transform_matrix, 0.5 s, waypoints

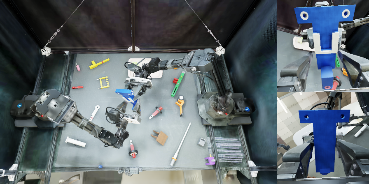R 5 17 194, -87 45 18, 32 81 -50, 44. L 2 3 168, 94 -33 3, -31 -81 50, 61. Camera -319 -5 974, 41 -2 -91, -2 -100 2
right matrix: 0.374 0.315 -0.872 0.005 0.378 0.807 0.454 0.017 0.847 -0.499 0.183 0.194; gripper: 0.044
left matrix: 0.139 -0.306 0.942 0.002 0.477 -0.813 -0.334 0.003 0.868 0.495 0.033 0.168; gripper: 0.061

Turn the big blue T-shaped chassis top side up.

right matrix: 0.374 0.316 -0.872 0.005 0.379 0.806 0.455 0.017 0.847 -0.500 0.182 0.195; gripper: 0.000
left matrix: 0.148 -0.309 0.939 0.004 0.469 -0.814 -0.342 0.002 0.871 0.491 0.024 0.168; gripper: 0.021
